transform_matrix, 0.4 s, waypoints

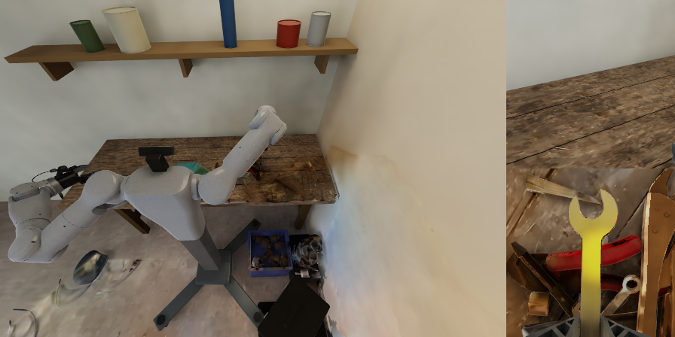R 397 -344 151, -15 23 -96, 83 55 1, 8. L 248 505 215, 84 -47 -26, -48 -88 3, 83. Camera -399 -332 942, 65 0 -76, -1 -100 -2
right matrix: -0.534 0.833 -0.146 0.397 0.800 0.554 0.231 -0.344 0.273 0.006 -0.962 0.151; gripper: 0.008
left matrix: 0.238 -0.481 0.844 0.248 -0.097 -0.876 -0.472 0.505 0.966 0.031 -0.255 0.215; gripper: 0.083

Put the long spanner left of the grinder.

right matrix: -0.280 0.958 -0.062 0.409 0.903 0.285 0.320 -0.187 0.324 0.033 -0.945 0.138; gripper: 0.000
